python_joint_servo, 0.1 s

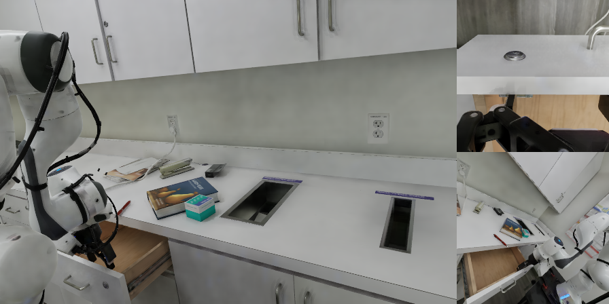R joints 11 14 20 -152 -51 168 79, 339 254 -68, 14 0 -99, 3 100 0, 88. Camera -144 -560 506, 81 51 -28, 50 -86 -11
arm.servo_j([0.188, 0.252, 0.340, -2.651, -0.882, 2.935, 1.386])
arm.gripper.move(0.088)

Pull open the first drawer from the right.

arm.servo_j([0.152, 0.217, 0.391, -2.659, -0.797, 2.914, 1.314])
